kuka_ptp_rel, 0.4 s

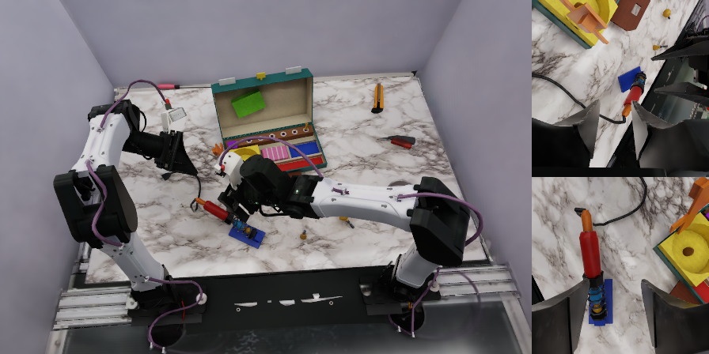R joints 62 97 68 -5 0 -1, 225 112 140, 38 71 -59, 88 -47 0, 65. L joints 9 105 87 -78 55 43, 309 230 165, 6 -81 -58, -54 -51 67, 39. Camera -127 40 890, 48 -1 -88, -5 -100 -2

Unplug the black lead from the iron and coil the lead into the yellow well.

R: PTP_REL {A1 3.42, A2 4.83, A3 -2.97, A4 8.13, A5 2.32, A6 0.86}
R: GRIP(65.8)
L: PTP_REL {A1 2.26, A2 -0.02, A3 -1.12, A4 -3.74, A5 -0.68, A6 -5.33}
L: GRIP(39.6)
